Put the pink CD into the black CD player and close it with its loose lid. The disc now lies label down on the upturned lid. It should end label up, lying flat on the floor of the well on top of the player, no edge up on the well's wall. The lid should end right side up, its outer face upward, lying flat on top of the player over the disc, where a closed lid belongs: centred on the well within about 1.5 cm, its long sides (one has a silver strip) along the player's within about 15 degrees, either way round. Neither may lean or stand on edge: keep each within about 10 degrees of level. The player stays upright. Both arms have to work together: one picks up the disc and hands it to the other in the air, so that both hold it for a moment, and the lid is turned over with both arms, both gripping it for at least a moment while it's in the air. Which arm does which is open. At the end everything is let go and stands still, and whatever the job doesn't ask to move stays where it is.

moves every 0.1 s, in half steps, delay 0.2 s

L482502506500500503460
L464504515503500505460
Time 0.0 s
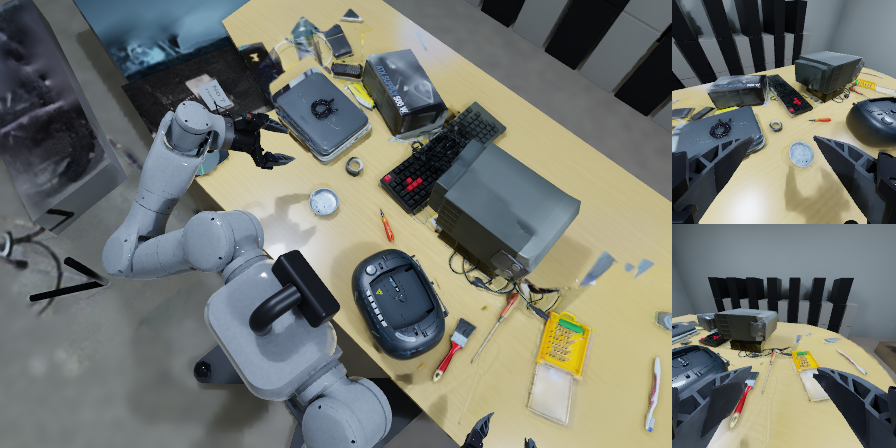C568 R586754239551529581585500447080e480761197 L470754404580558518523498403079e384749329

L430514531505500512460
L408522538507502516460e471448491
L392534545509500520467e468440492
L384544546508502525485
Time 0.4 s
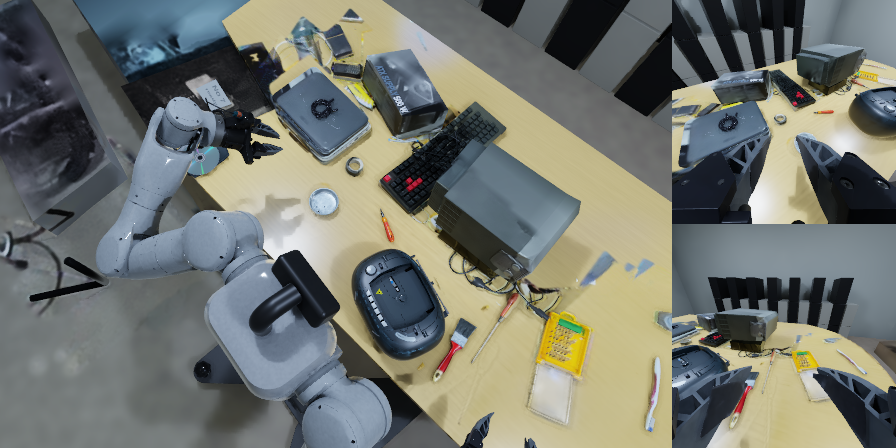C568 R586754239551529581585500447080e480761197 L461756407577561518521503402024e382745328

L381552547508502525500
L384552546508502522500
L388556544506502524500e484452510
L389558546506502524500e486450517
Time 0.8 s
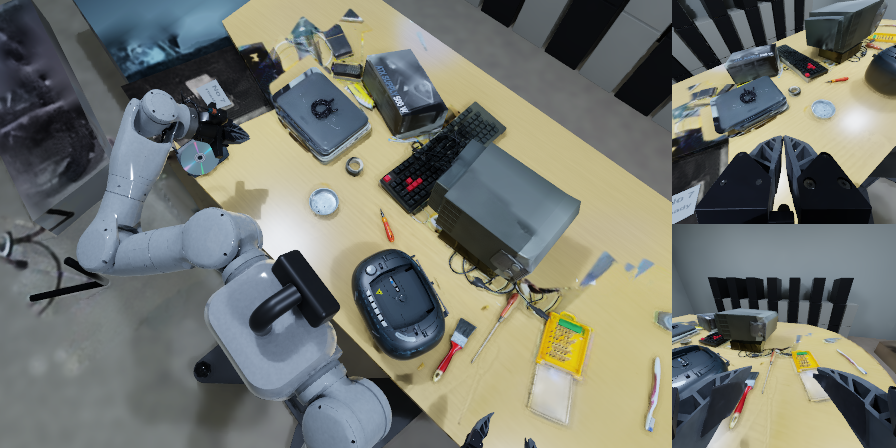C568 R586754239551529581585500447080e480761197 L438765417567571521517513402000e377736328

L387564542505504525500
L389568540505504525500
L393568541505504522500
L394570540505504522500
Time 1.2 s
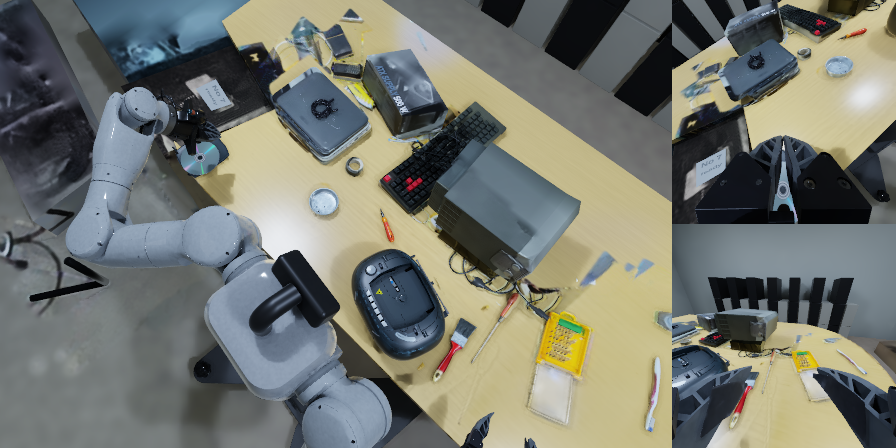C568 R586754239551529581585500447080e480761197 L415777426554581524510522403000e375728332

L396576538504504524500
L398578538504504524500
L413576532503504521500
L430574525503504518500
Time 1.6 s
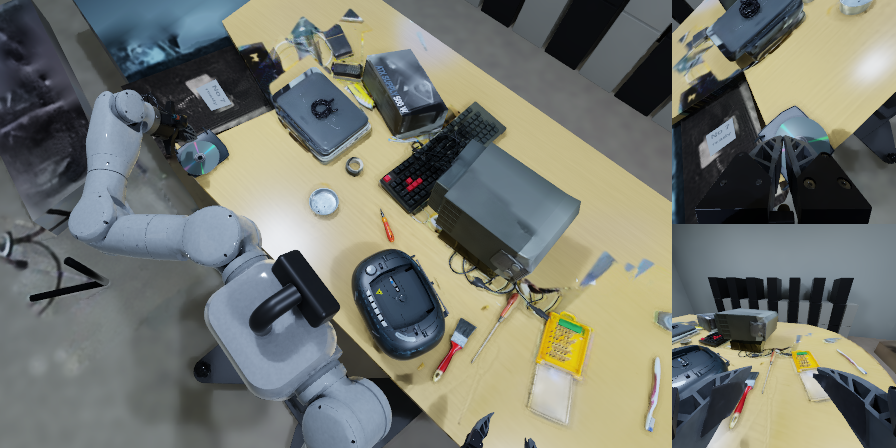C568 R586754239551529581585500447080e480761197 L394792434541588525501527404000e376727339

L456558515501502511500
L476544506
L492524504
L497510500
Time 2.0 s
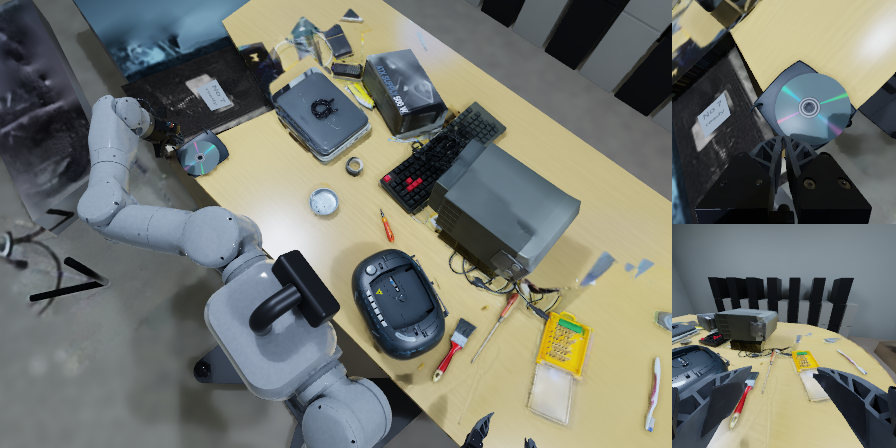C568 R586754239551529581585500447080e480761197 L382805439532591526496529404000e378728346

hold
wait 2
L505502519
L511504537
L511514527
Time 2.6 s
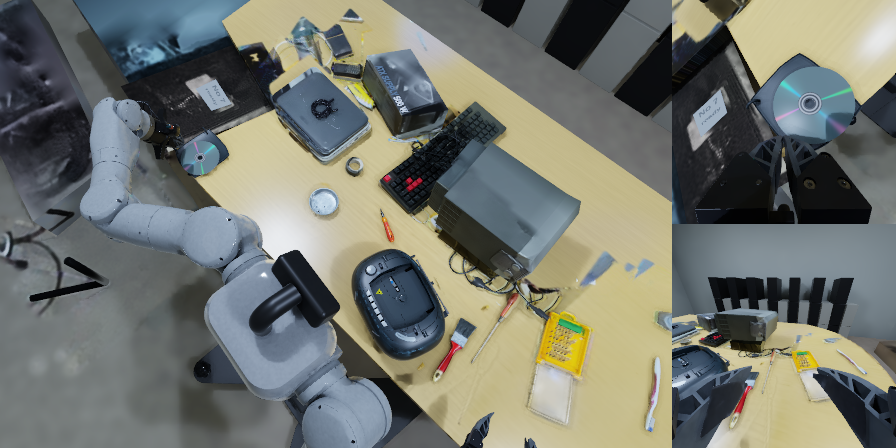C568 R586754239551529581585500447080e480761197 L381807440531591526496529404000e379729348

L502526507
L497532497
L500528500
L505518494
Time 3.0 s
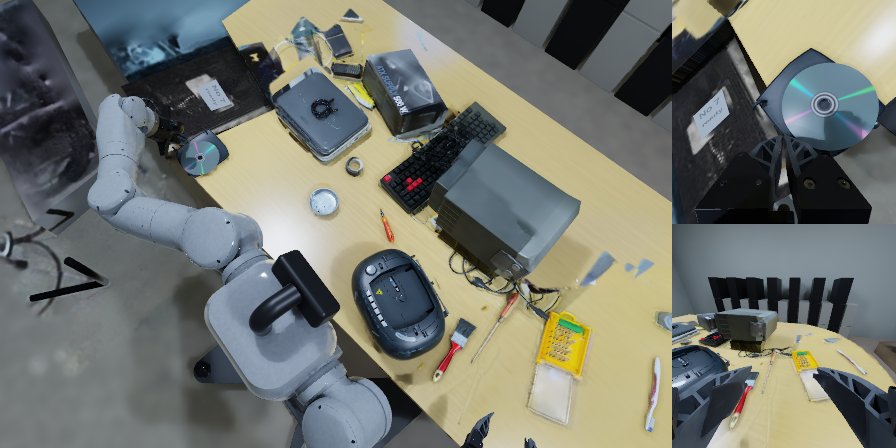C568 R586754239551529581585500447080e480761197 L382811444531591526496529404000e381730352

L509510489
L512500486
L511494483
L506478489
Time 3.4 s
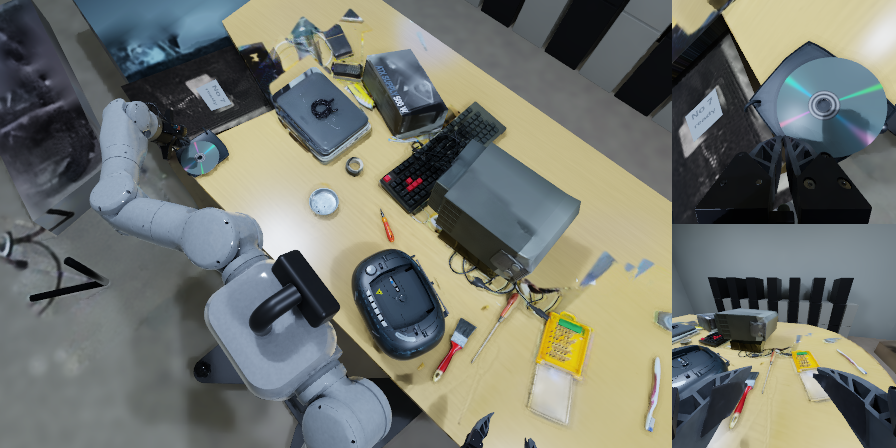C568 R586754239551529581585500447080e480761197 L383814443532591526496529404000e381731352

L503466497
L510446488512486510523
L520434473523472519523
L543444445532468524516
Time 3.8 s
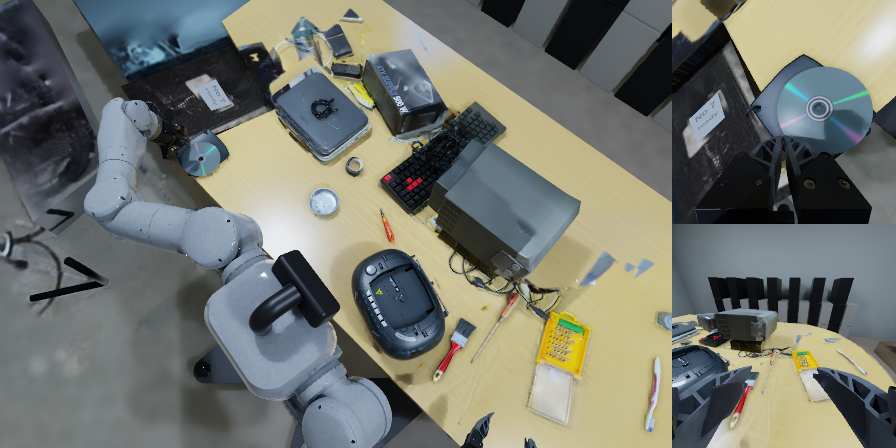C568 R586754239551529581585500447080e480761197 L384809441529591528498530405003e379730346

L563458430537464528500e503534346
L574484414538464526500e525554354
L586498415543466520500
L579524420538470516500
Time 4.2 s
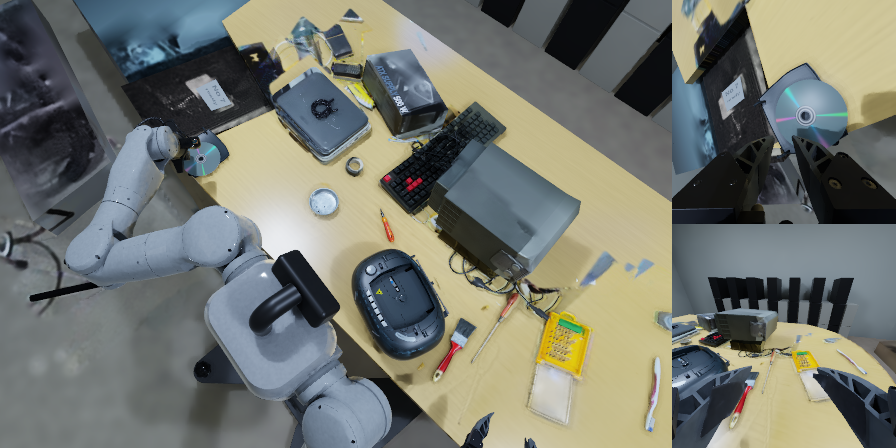C568 R586754239551529581585500447080e480761197 L389800430498585553516553417022e377733319

L572542429533474514500
L551550454516486506500
L535550474504496498500
L508524491e524526484
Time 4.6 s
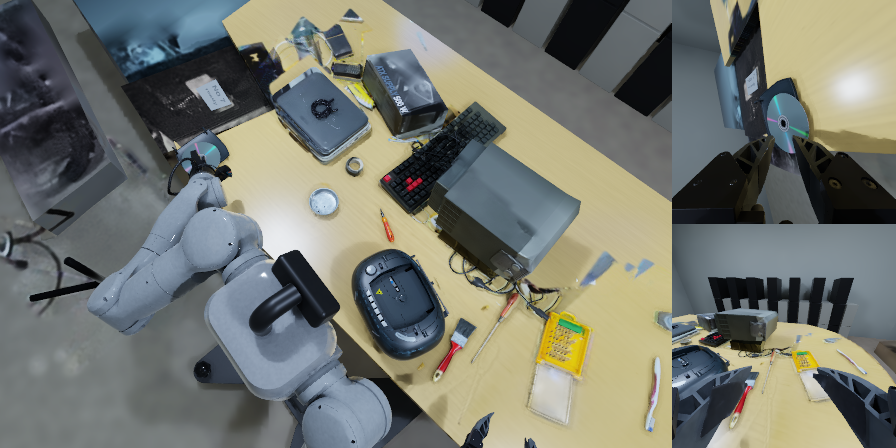C568 R586754239551529581585500447080e480761197 L401804416473565571522576439022e385744300

L502512494e517516488
hold
hold
hold
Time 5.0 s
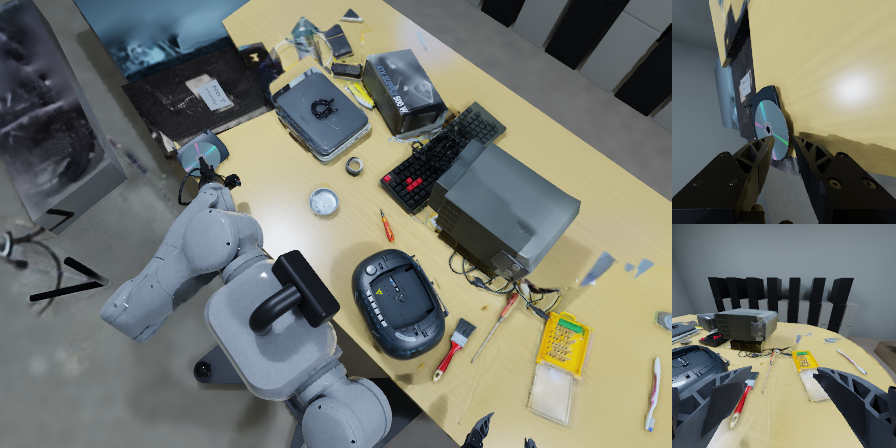C568 R586754239551529581585500447080e480761197 L403809414473564572523577440022e390748297

hold
L496512505
L494524511
L492526516
L492524519
L492516519e515524507
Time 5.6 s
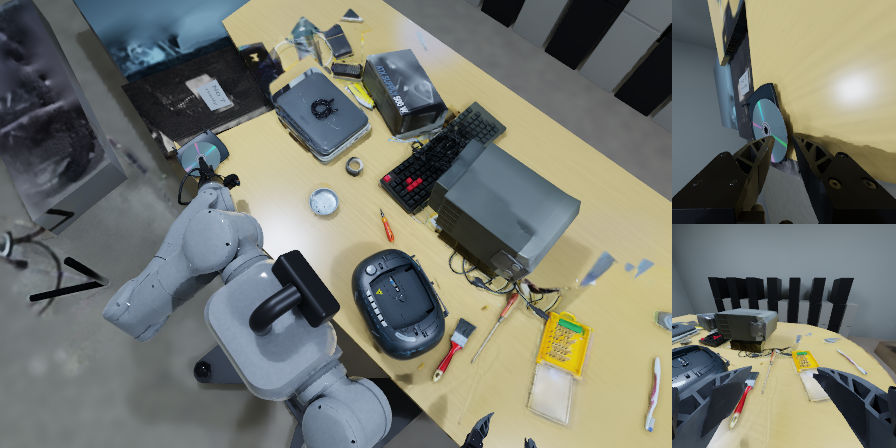C568 R586754239551529581585500447080e480761197 L402811415472564571523577440022e390750298

L493508518e516524506
L493504515
L494504513
L496502507498498499477
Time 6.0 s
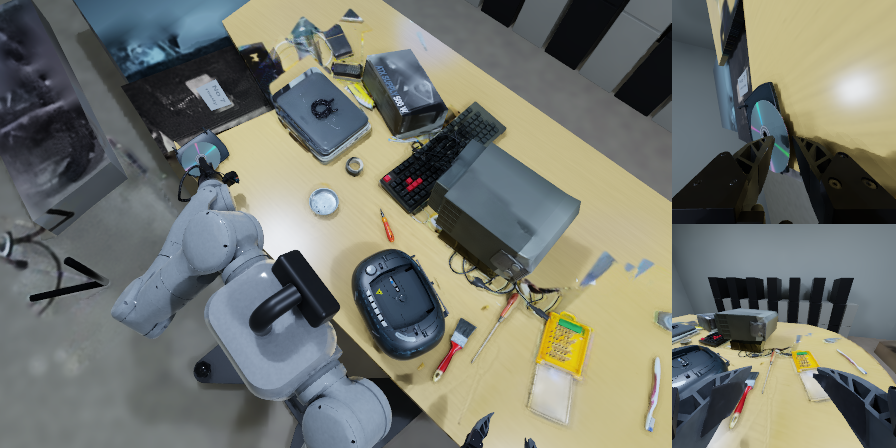C568 R586754239551529581585500447080e480761197 L401814419472564572523577440022e392754300

L499500502498498499477
L500498500500500500490
L501500498498500499490e512510492
L503494497503500500490e518512484
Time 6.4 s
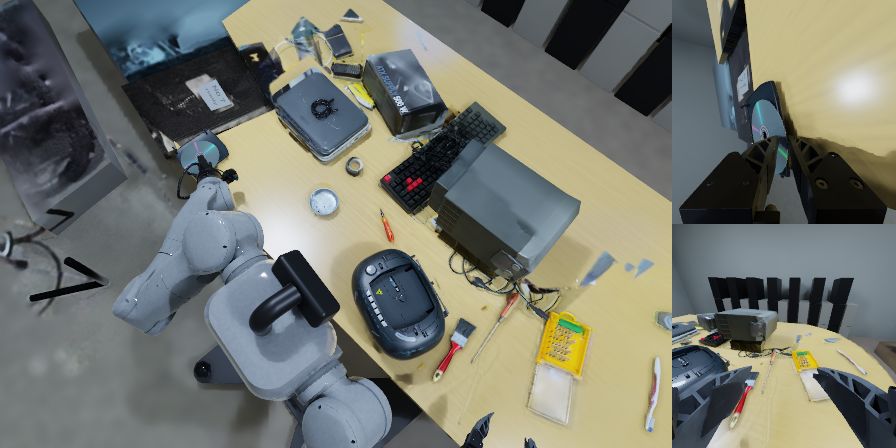C568 R586754239551529581585500447080e480761197 L400814421472564572523577440011e393755301

L504488495509498502490
L504478493515500504490
L508474491519500505491
L505460494524500509492
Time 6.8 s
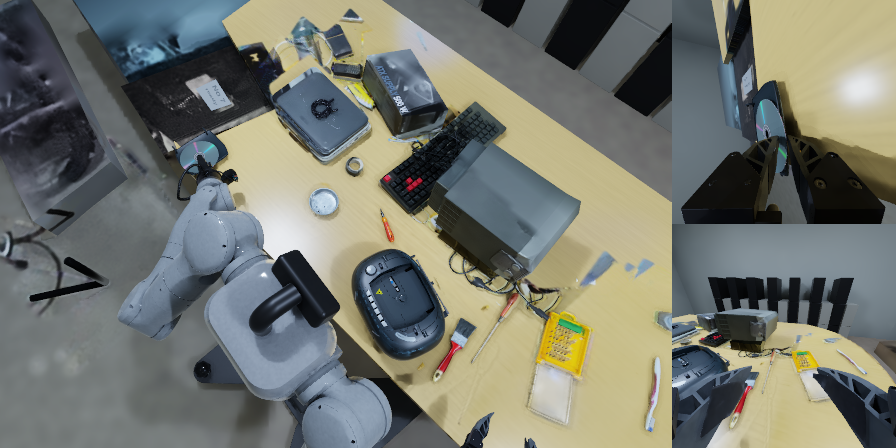C568 R586754239551529581585500447080e480761197 L400812420471560574522580444009e395756298

L504448501529502511494
L505448504529502511494e532508467
L503456500525500508495e530508473
L504476501514500502495
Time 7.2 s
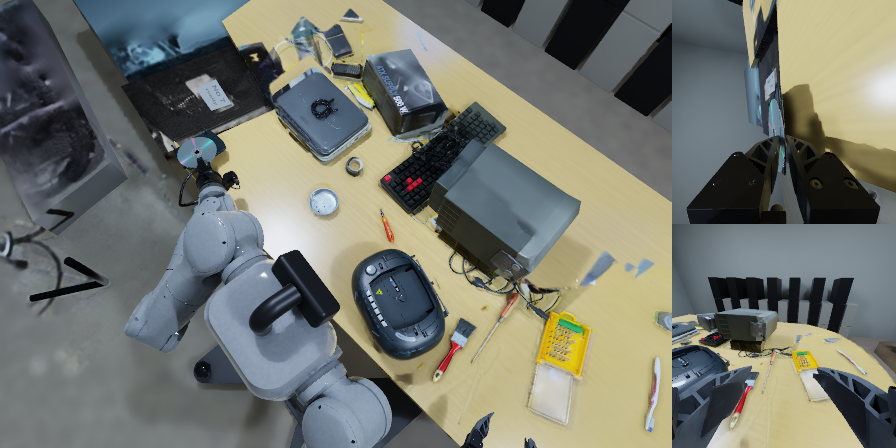C568 R586754239551529581585500447080e480761197 L400803420467543584515590460006e400757291

L503492503
L503496503
hold
hold
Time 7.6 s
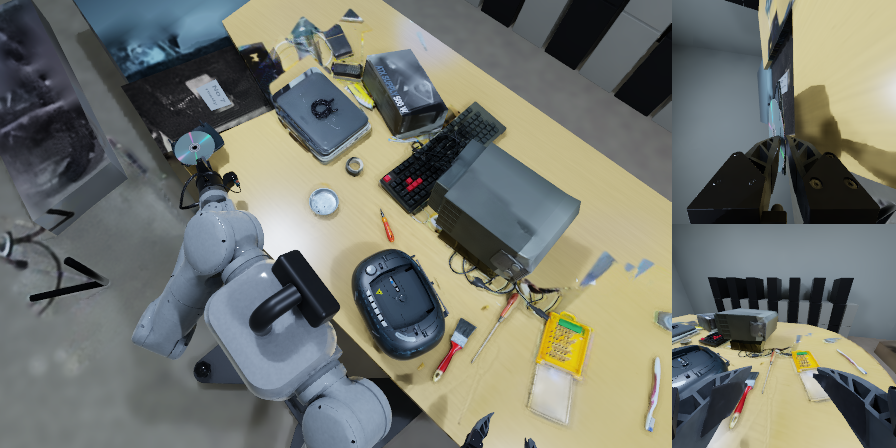C568 R586754239551529581585500447080e480761197 L400799420466535587513594468005e403757288

L518506497496502499495
L531514494491504498495
L540518492490506497495
L540516492490506497495
L540516492490506497495
L540516492490506497495
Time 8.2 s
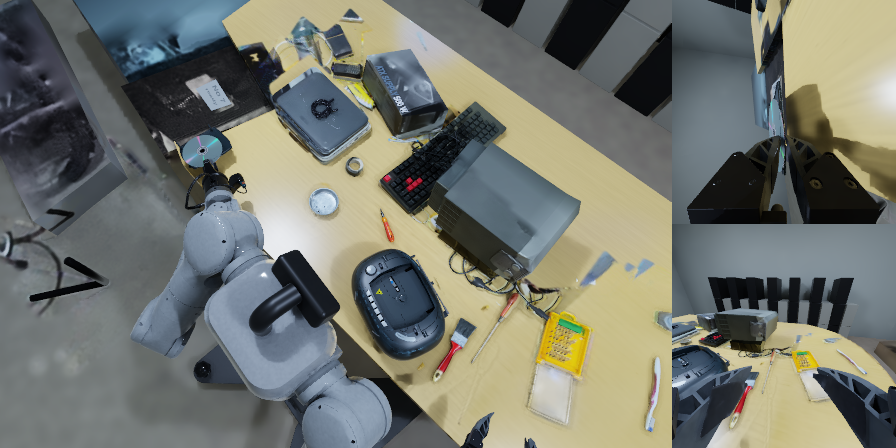C568 R586754239551529581585500447080e480761197 L406802419469541586514591462005e402757289

L535524493487508497495
L531528494485510496495e498504509
L516528500484506494495e498508514
L505530504480500493495
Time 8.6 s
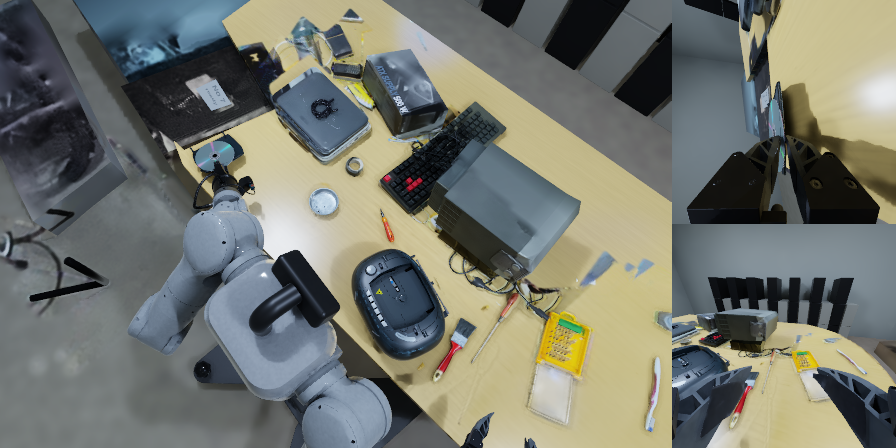C568 R586754239551529581585500447080e480761197 L413806418474549583514587453006e401758292

L498528506481498495494
L496528505481500495494
L497528500485500496517
L496520499491498498516e509510505
